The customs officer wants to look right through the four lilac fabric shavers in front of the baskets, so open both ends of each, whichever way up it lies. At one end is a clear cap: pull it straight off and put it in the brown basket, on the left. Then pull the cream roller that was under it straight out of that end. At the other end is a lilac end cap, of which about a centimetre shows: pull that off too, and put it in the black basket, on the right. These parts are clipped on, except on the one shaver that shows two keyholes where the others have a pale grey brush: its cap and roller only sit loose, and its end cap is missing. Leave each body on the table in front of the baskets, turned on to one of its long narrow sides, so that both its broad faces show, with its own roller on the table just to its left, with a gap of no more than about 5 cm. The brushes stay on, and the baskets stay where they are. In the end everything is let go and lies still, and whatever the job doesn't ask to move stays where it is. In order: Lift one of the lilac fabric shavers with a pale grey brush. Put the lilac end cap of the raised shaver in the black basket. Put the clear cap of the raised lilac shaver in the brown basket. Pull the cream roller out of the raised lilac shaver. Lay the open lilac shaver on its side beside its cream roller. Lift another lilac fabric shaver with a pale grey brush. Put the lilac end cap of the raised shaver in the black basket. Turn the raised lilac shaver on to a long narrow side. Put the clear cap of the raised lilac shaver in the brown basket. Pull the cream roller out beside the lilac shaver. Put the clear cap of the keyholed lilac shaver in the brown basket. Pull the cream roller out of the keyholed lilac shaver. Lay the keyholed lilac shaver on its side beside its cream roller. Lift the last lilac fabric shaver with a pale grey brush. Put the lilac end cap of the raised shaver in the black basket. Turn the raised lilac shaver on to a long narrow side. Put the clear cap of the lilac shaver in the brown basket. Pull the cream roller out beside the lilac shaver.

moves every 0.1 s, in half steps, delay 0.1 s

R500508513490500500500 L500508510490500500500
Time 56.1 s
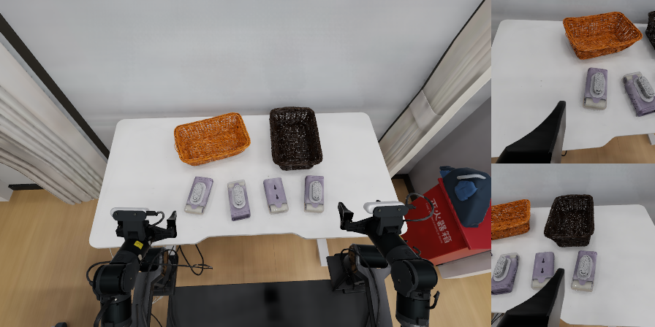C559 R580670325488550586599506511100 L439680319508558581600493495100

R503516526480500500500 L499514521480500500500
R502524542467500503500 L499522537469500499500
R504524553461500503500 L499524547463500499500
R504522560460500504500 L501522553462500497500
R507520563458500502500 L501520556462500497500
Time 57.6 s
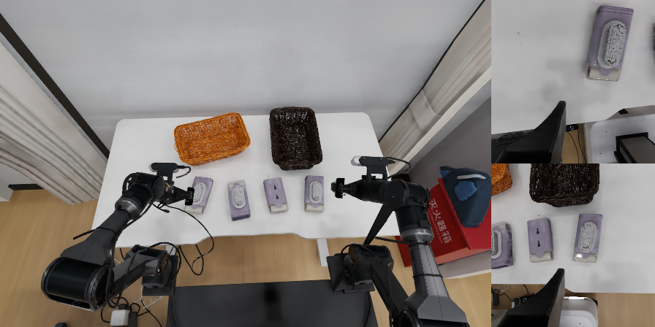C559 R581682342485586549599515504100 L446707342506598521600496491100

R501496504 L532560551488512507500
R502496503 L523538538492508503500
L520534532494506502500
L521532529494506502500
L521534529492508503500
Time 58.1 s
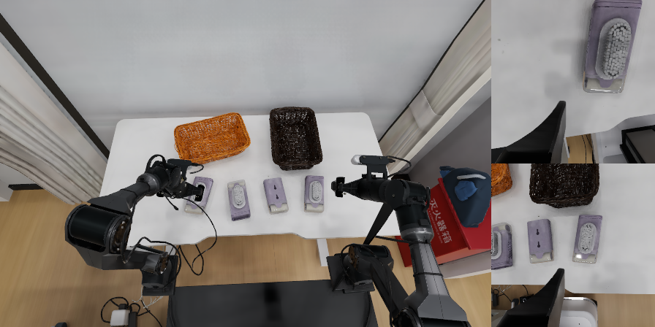C559 R581681343485586549599515505100 L450717348503599512599498486100

L518528526495506504500
L516522523497506502500
L513518520497504502500
L512516519
L511514517498504501500
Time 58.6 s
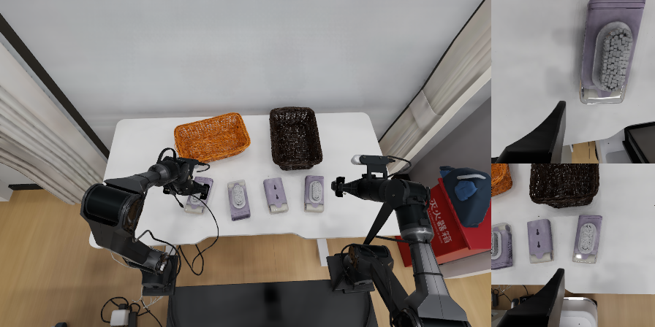C559 R581681343485586549599515505100 L453722351502600507599499483100

L511514517
L511514517498504501500
L511512517
L508506514
L506502511
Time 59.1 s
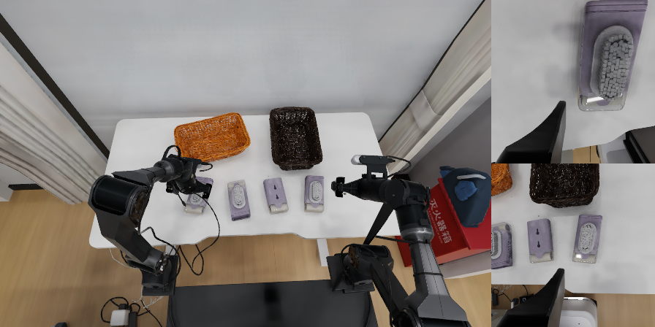C559 R581681343485586549599515505100 L454725353501600505598500482100

L505500509
L503500508
L503500508
L503500508
L501500504
hold
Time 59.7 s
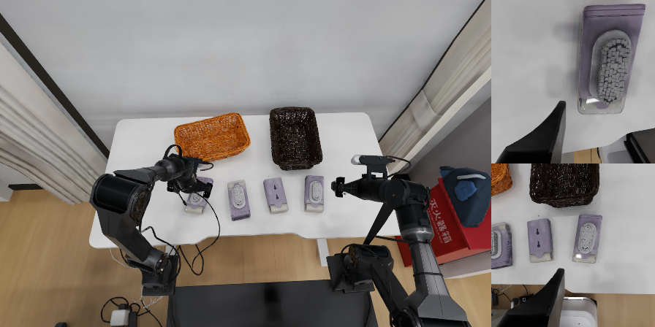C559 R581681343485586549599515505100 L454725354501600505598500481100

hold
hold
L502522503498502501500
L505544506498506501500
L506562508500506500500
L506568508500506500500
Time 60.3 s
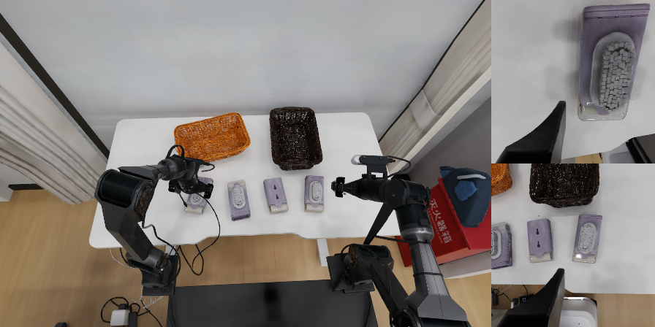C559 R581681343485586549599515505100 L455729355501600505598500480100

L504568505
L500566500
L499558496
L498554494
L497534492
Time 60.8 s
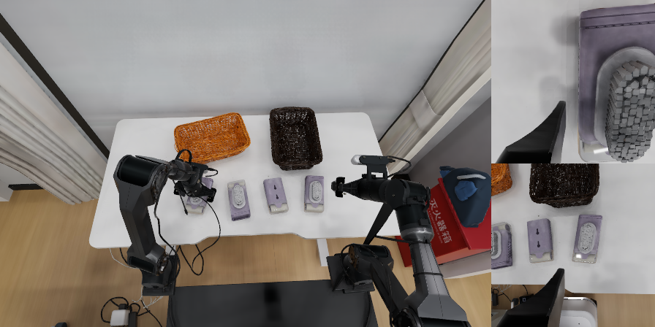C559 R581681343485586549599515505100 L456744357501600505597500476100

L497518492
L495506491498498501460
L494504489498498501460
L494504489498498501460
L494504489497498500460
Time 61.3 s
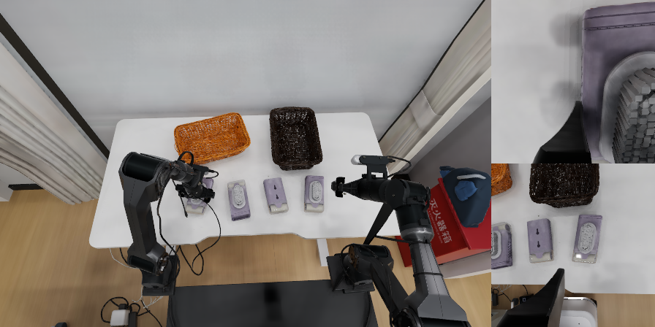C559 R581681343485586549599515505100 L456745358501600506597501476071

L495504491497498500460
L495504491497498500460
L495478491
L497452492
L509428493499502496490
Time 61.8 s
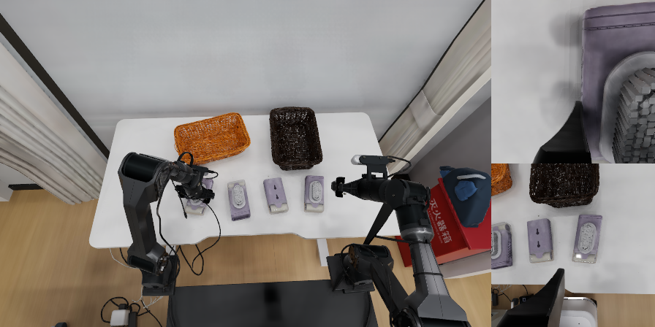C559 R581681343485586549599515505100 L456744356501600505597500477071

L524412501501506492490
L525430503501506492490
L544438501503512485490
L563440499504516476490
L568442500503518475490
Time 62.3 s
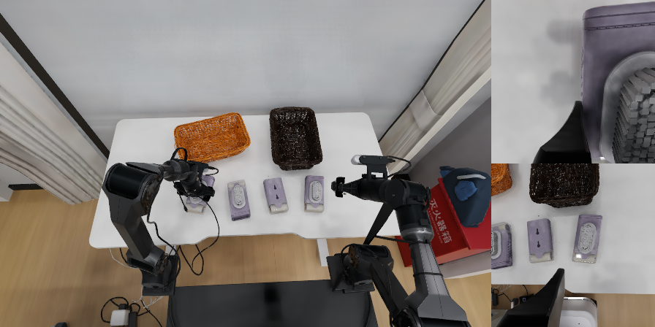C559 R581681343485586549599515505100 L460732354508600505596493472071

R481500508499500508474 L574442497503520472490
R461502515497500515474 L582438497505520471490
R455500518498502520487 L576442499506518472490
R439498526498504527500 L576442499506518472490
R424496532498506532500 L577440498505520471490
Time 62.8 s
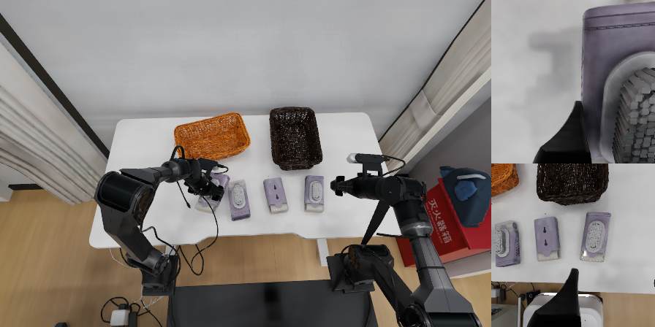C559 R576683345479586546598521505075 L473724352525597503589478461071

R418496534497506535500 L576440496505520471490
R413494535499508537500 L579438496505520471490
R410494535497508538500 L580436495505520471490
R413494535497508538500 L579436496505520471490
R413494535497508538500 L579434494505522468490
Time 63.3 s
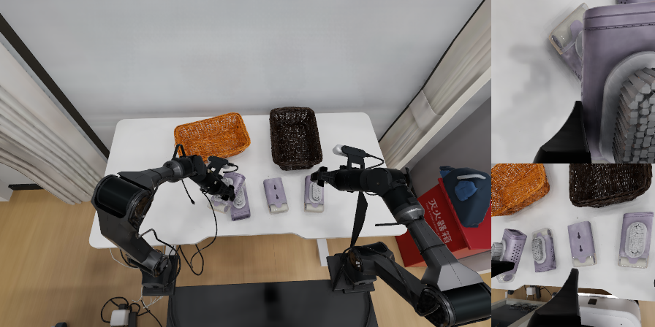C559 R561683350463582543591540501075 L485718350540592500580465451071

R410494535497506538500 L581432492505522468490
R413494535496506537500 L578432492505522468490
R421494532496506534500 L573436493505518471490
R431490529498506530500 L565442495505516473490
R443490525500504526500 L556448497504514476490
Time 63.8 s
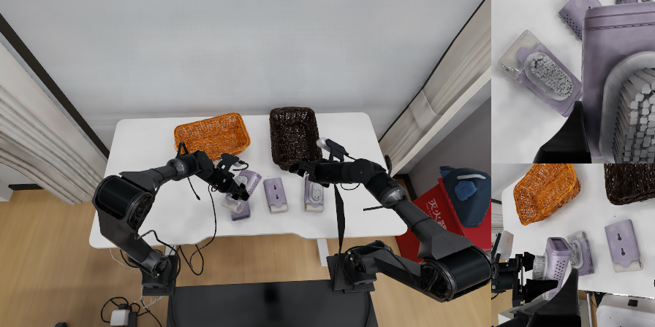C559 R544685357445574540579561495075 L498709347556583495566452442071

R452492520499504521500 L547454498504512479490
R462492517501504517500 L539460497503510485490
R470492514501504514500 L534464498502510486490
R474494513501502512500 L532466498503510488490
R476494509500502510500 L530468499503508488490
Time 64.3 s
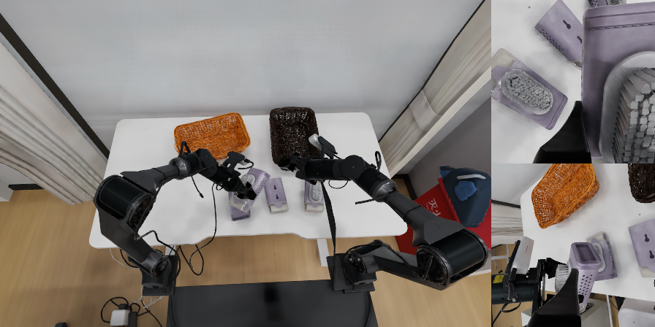C559 R537685360439568540572569493075 L503706347561579492559448438071

R476494509500502510500 L530468499503508488490
R477494510500502510500 L530468499502508486490
R477494510500502510500 L530466499502508486490
R485494507501502507500 L526470500501506489490
R491494505 L521472501501506492490
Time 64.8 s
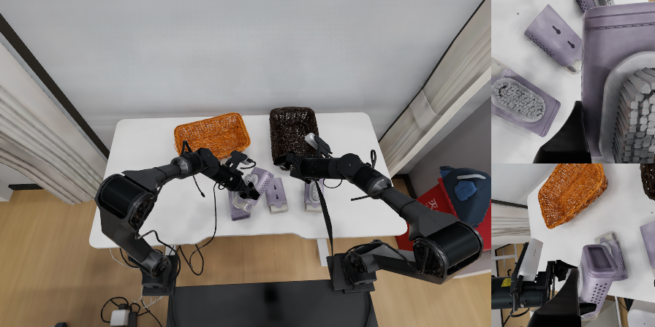C559 R533685361436566540569572492075 L506704346564577491556446437071

R494494502 L518474501502504493490
R494494502 L517476502502504493490
R495494504 L514476502502504493490
R495494504 L514476502502502493490
R497496502 L511480501501502494490
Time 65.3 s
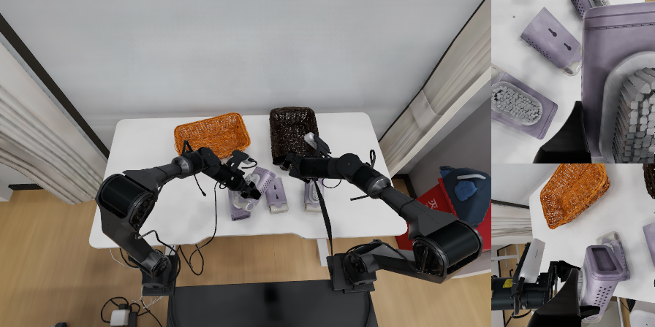C559 R533685361435565540568573492075 L507703346564576491554446436071

L508486501
L506490501
L503494500
hold
hold
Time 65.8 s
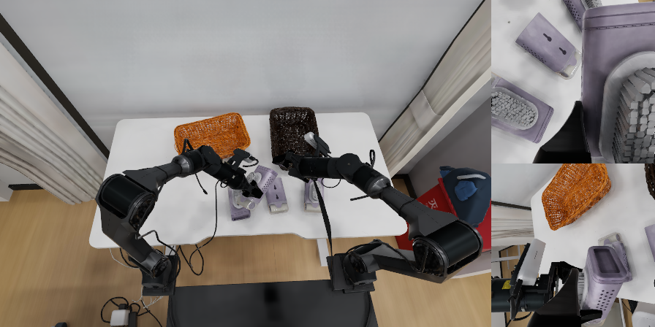C559 R532684361435564541567573492075 L508702347566575490553445435071

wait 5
R484520505503500500500
R470536511
R476536509
R480538510
R480534510
R480534510499498498500
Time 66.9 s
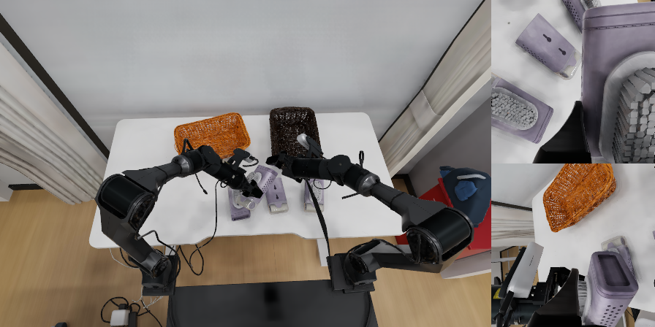C559 R527689364434563542567574494075 L508701347566574490553445435071

R483526508
R485520507
R488514507
R488512507
R486510508
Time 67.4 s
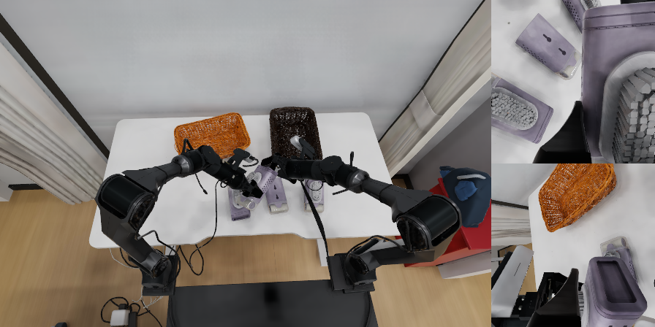C559 R524694365435564541568573494075 L508701347566574490553445435071

R486510508
R487510510
R492506506
R495502504
hold
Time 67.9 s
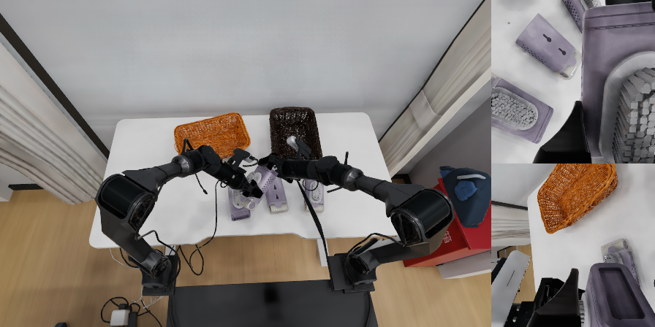C559 R522696367435564541568573494075 L508701347566574490553445435071

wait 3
R497500500
R498500497
R498500497
hold
R499500498500500500460
